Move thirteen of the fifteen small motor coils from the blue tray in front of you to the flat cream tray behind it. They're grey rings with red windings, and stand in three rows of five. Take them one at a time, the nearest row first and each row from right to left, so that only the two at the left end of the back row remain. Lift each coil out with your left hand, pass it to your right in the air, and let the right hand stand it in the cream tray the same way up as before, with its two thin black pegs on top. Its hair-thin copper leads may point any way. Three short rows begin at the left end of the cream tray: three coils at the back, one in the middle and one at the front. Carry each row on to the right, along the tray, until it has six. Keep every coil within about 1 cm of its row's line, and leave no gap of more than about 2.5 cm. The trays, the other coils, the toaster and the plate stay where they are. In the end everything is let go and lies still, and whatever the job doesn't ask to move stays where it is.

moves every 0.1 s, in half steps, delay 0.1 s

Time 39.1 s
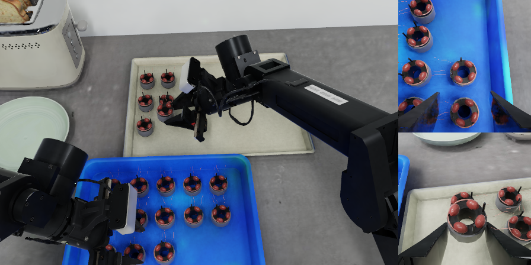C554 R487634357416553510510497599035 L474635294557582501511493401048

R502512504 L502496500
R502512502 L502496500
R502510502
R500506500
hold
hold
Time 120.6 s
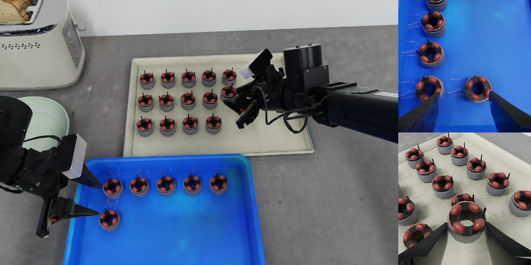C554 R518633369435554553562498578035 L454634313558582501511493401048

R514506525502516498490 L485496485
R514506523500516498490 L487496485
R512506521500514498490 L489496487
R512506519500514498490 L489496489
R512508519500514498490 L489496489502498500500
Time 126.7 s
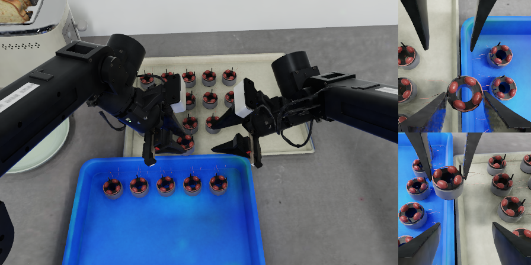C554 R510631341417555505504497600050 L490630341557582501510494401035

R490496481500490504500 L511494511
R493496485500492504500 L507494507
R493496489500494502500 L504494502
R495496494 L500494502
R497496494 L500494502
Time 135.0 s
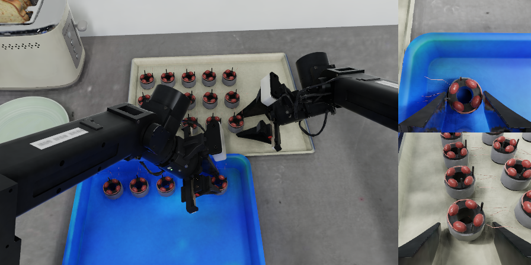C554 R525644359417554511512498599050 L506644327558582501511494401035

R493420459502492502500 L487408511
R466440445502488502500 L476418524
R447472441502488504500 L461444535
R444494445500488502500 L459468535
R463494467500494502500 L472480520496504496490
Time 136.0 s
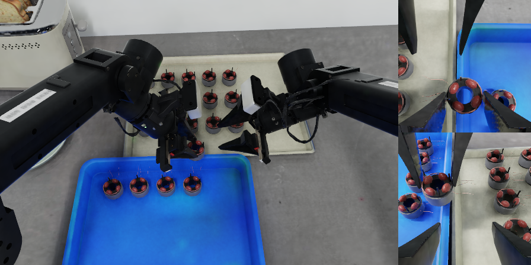C554 R513632343416555502502498600050 L494632339555583502512494401035

R487492491 L498480502499504494490
R489492493 L500480500499504494490
R489494491502498504500 L498482502499502494490
R487494489 L498480504499502492490
R487492489502496502500 L496480504499502492490
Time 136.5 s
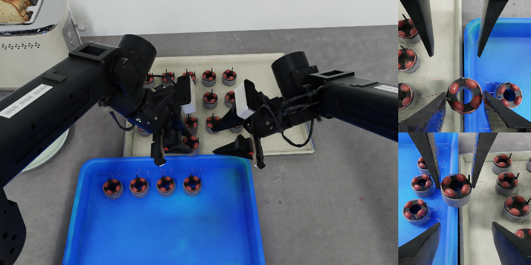C554 R510632340416555502501498600050 L492632342555584501511494401035

R489490491 L498480502499504494490
R492492495 L502482498499504494490
R496494498 L504482494499502494490
R498496498 L507482493499502494490
R498496498 L506482495500502494490
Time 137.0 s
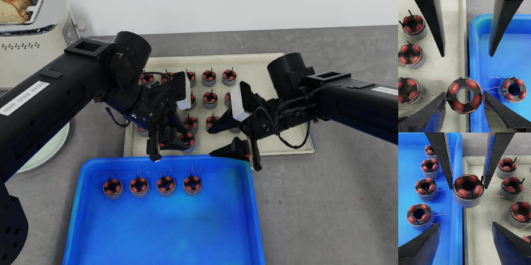C554 R509632339416555501499497600050 L491632343555583501511494401035

R498494500 L506482495500502494490
R498494500 L506480495500502494490
R498494500 L506482495500502494490
R498494500 L502486496
R498496500 L502492498
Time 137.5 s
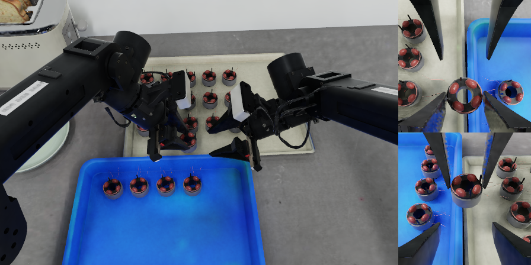C554 R509632339416555501499497600050 L491631342557582501510493401035

R498496498
hold
hold
hold
hold
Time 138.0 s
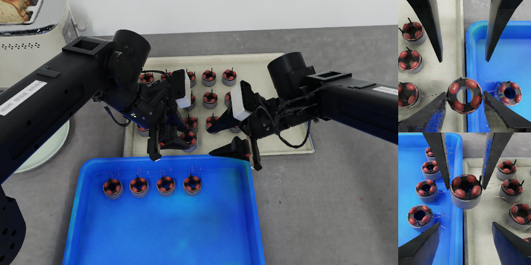C554 R509631339416554501499497600050 L492630342557582500510493401035

R488506499
R476510500
R464512499
R460514501
R468512503
R478510504
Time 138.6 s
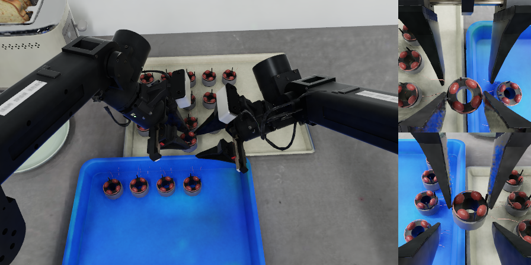C554 R501632338415553500497496600050 L492630342557582500510493401035

R490510505498504498470
R498510506498502498470
R502510504498502498483
R502508502498502498486
R504508502498502498486
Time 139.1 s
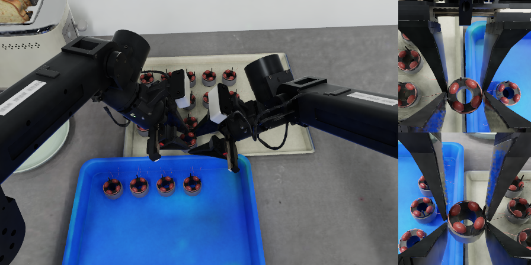C554 R499632338415553500498496600035 L491630342558582500510493401035

R504510502498502498486
R504508502
R502508502
R504508500 L500500502500500500514
R504506500 L500498500500500500514
R502504500 L500498500500500500510
R498492502 L498504498
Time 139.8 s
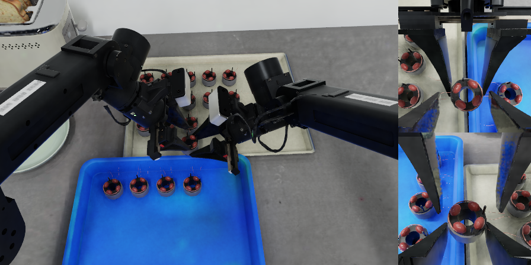C554 R500634338416555500499498600035 L492629343558582501510494401047

R496488502 L498504498
R496490502 L498504498
R496490502 L498504498
R498492500
R498494498
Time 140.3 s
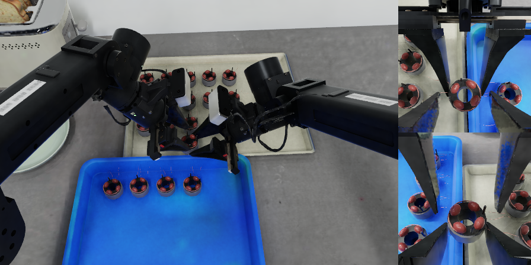C554 R500634339416555501500498600035 L492629342558582501510494401048

R514494503 L494500500
R528494506 L490498499
R544496530498506500490 L486498499
R548498550498514500490 L482494497
R535502541498512500490 L484494497
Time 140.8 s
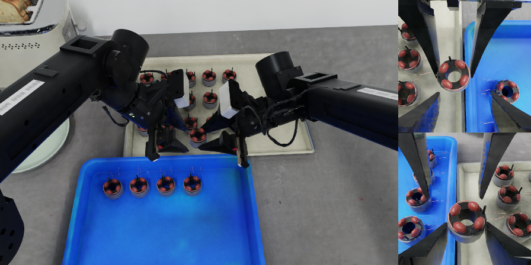C554 R505631343416554503502496600035 L491629342557582500510493401048

R531512543496518498490 L489496491
R530512555496524498490 L489502485
R533512559498526498490 L491500487
R537512563498530498490 L493502485
R537512567498532498490 L494506479
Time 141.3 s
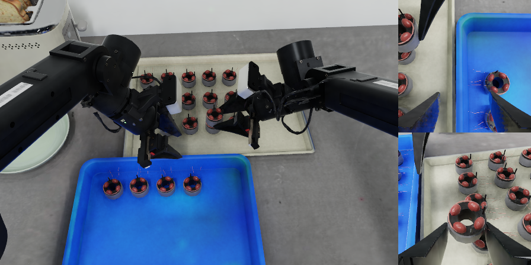C554 R512632354417553516517497598035 L488630338557582499510492401048

R531512561498528498490 L495506484
R535512563498530498490 L497504486
R537512567498532498490 L498506482502498498500
R535512563498530498490 L497506486
R537512563498530498490 L499504488
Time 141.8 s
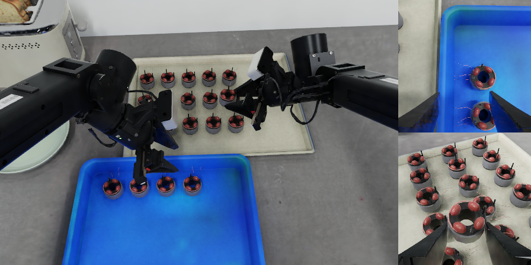C554 R519632367422553534538497593035 L486632332557582499510492401048

R539512567498532498490 L501504486
R535512561498530498490 L501502488
R537512561498530498490 L503502490
R533512559498528498490 L501504490
R533512557498526498490 L501502490
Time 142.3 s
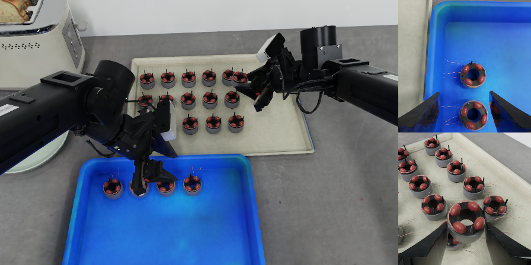C554 R525633380430553548556497583035 L486634329557582500510492401048

R525512538498520498490
R520512530498516498490 L500498498502498500500
R518510530498516498490 L500500498
R520510530500516498490 L500500498
R520512526498514496490 L500500498
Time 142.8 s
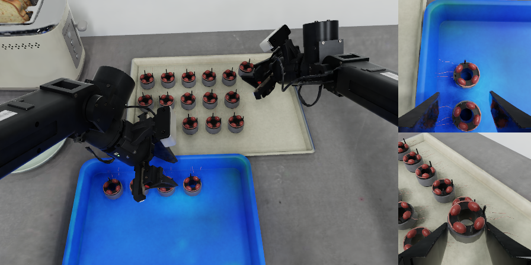C554 R528633388437553556565498576035 L486635327558582500511492401048

R518512524498512498490
R513512515498510498490
R513514515498510498490 L498500500
R515512517500510498490
R514512519500512498490 L498500498
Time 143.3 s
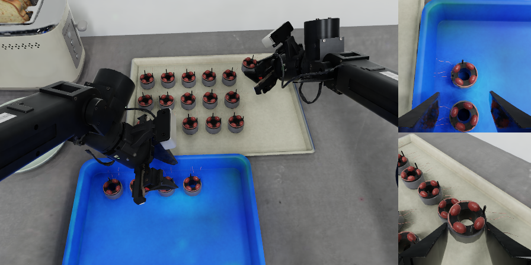C554 R530634391439554559569498573035 L486635326558582500511493401048

R514510519500510498490
R511508515500508496490
R509510509498506496490
R509512507498506498490
R508512505
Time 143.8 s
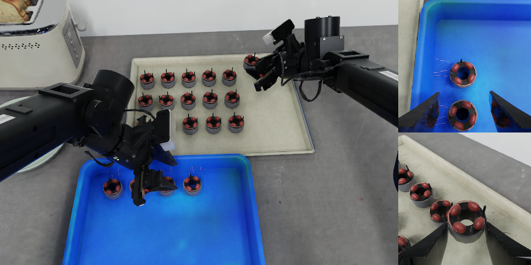C554 R531633393441554561571498570035 L486635326557582501511493401048

R508512505
R507510507
R506508504
R504504502
hold
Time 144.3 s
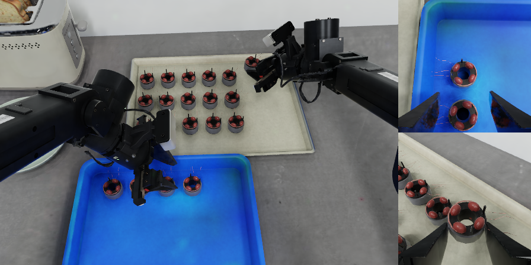C554 R532635393443554561572498569035 L486635326557582501511493401048

hold
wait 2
R500514500 L510514501502498500500
R500526500 L520526502
R498540500 L530536502
R500548500 L532546505
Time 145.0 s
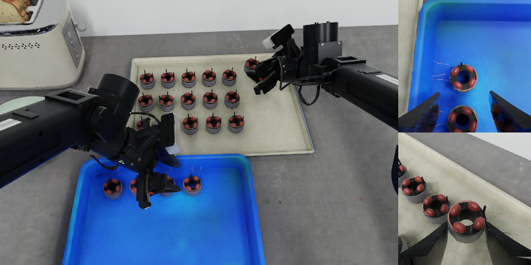C554 R532638393443554562572497569035 L489637326557582502512495401048

R500540500 L524544504
R498528500 L518534503
R498510502502500500516 L508518503500500500473
R498502502502500500516 L504512502498500500473
R500502500500498500512 L500508500498500500484
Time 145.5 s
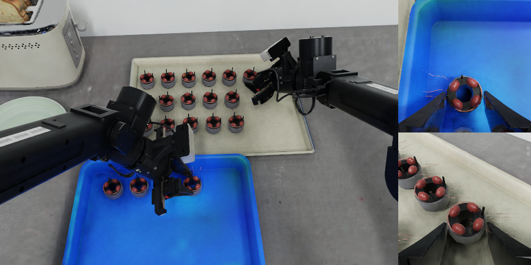C554 R532644393443554562573497569043 L493644326557582503512495401036

R500506498 L500508500498500500487
R498506496 L500508500498500500487
R499510494 L500508500498500500487
R499508494 L500506500
R498506496 L500506500
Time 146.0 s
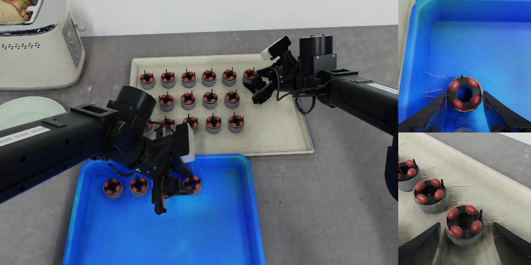C554 R532644394443554562572497569050 L493644326558582502512494401035

L500506500
R504488494 L500500500
R509472491 L500496500
R510448475500496500500 L500486500
R507430462502490500500 L500478500
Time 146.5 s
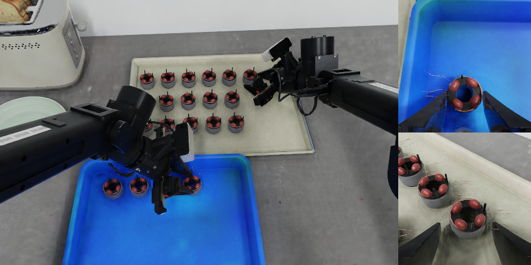C554 R533643391443555560572498570050 L493644326558582502512494401035

R502440470504490500500 L500476500
R487462459504482500500 L500466500
R475482440500474500500 L502456500
R471482441500474500500 L502454500
R463478441504472500500 L501450506
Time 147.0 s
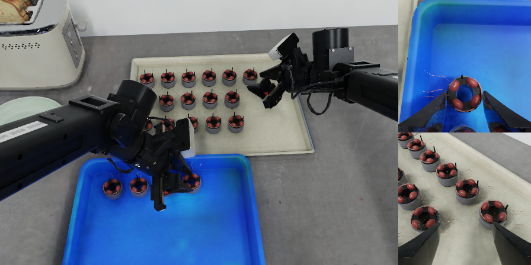C554 R532635381435555553562499578050 L493640326556583501512493401035

R459484436504470500500 L499448510
R463488443502472500500 L499452512
R463488441502472500500 L497462518
R461488435502470500500 L496470526
R463488441502472500500 L496478526
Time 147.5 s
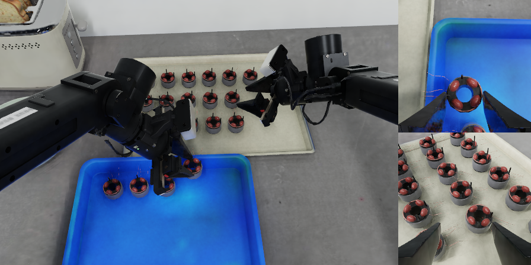C554 R524633368425555538544498590050 L493632330556583502512494401035

R463488439502472502500 L496482522500504496490
R461488433502470502500 L496486522
R465488439502474502500 L498486520
R465488441502472500500 L501486518
R467488443502474500500 L501484514
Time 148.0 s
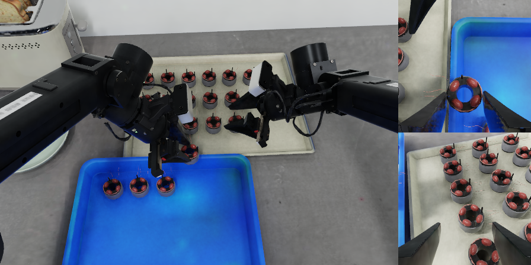C554 R517633354419554520523498597050 L492632337556583502512494401035

R470488445502476502500 L501484512
R479488464502484502500 L501486506
R484490471502488502500 L502486504
R486490473502488500500 L501486506
R482488472502488502500 L501484506
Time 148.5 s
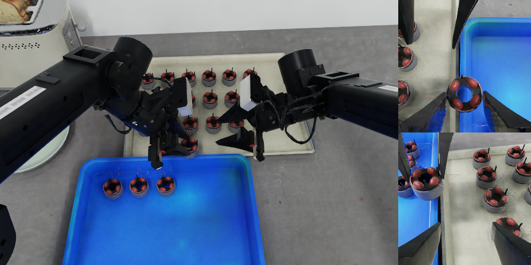C554 R512633345417554509510498600050 L492631340556583502512494401035

R484488475500488502500 L502486504
R488488479500490502500 L502486502
R493490485500494502500 L504486500
R493492485500494500500 L502486500
R491490483500494500500 L502486502
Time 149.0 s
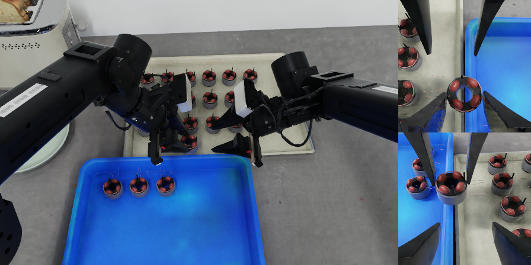C554 R510632342416554504503498600050 L491631342556583502512494401035

R490490481500492502500 L502486502
R491490485502494502500 L502486500
R495490490 L502486498
R497490494 L504486498
R496488498 L504486498
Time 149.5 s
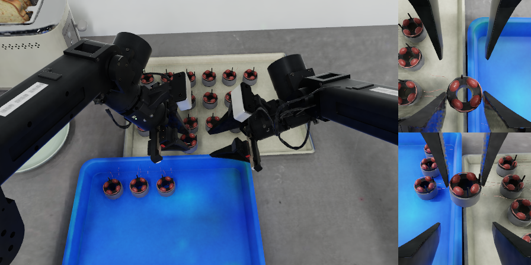C554 R509633339416554501499498600050 L491631342556583502512494401035

R496488498 L504486498
R496488498 L502490498
R496492498 L500492498
R498496498 L500494500
L500494500
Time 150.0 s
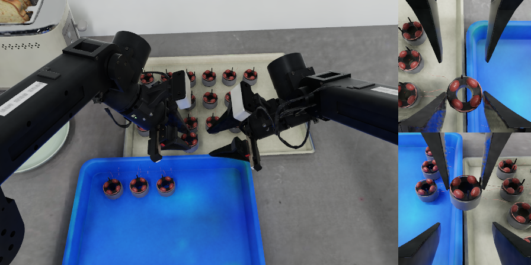C554 R509631339416554501499497600050 L492630342558582501511493401035

L500496500
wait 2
R490504499
R478508498
R466510499
R462514501
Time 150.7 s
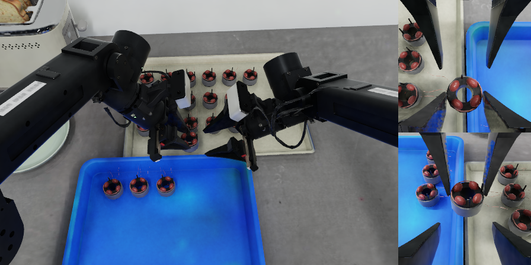C554 R506631338415553500498496600050 L492630342558582501511494401035

R470516502
R478512504
R489510507498504498470
R497510508498504496470
R502510504498502498482
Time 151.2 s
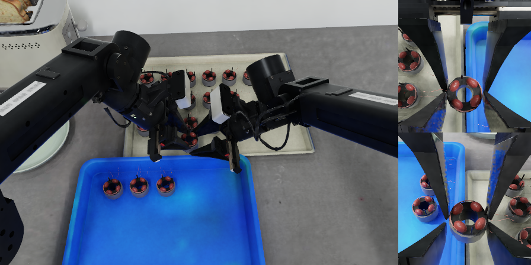C554 R500632338415553500498496600037 L492630342558582501511493401035

R502510502498502498486
R502510502498502498486
R502510502498502498486
R502510502
R502508500
R504508500 L500498500500502500515
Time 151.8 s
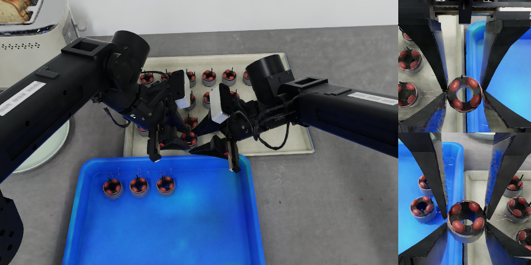C554 R499632339415552500498496600035 L491630342558582501511494401035

R504508500 L500498500500502500515
R502506500 L500500498498500500510
R498490502 L498508496
R498486504 L498508496
R498488502 L498506496
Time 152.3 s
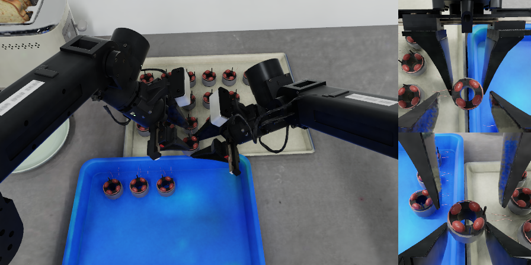C554 R500634338417555500499499600035 L492629343558581502510495401048

R498490502 L498506498
R498490500 L500504500
R498492500
R513492507 L494500500
R531494515 L488496499
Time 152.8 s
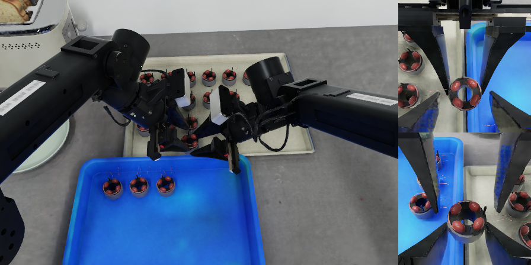C554 R500633339416554500499497600035 L492629342558581501510493401048

R547498534498514500490 L480494494
R552504546498526498490 L473490492
R533504535498522498490 L482488495
R533502543500526498490 L481492486
R540506551498534498490 L476500474
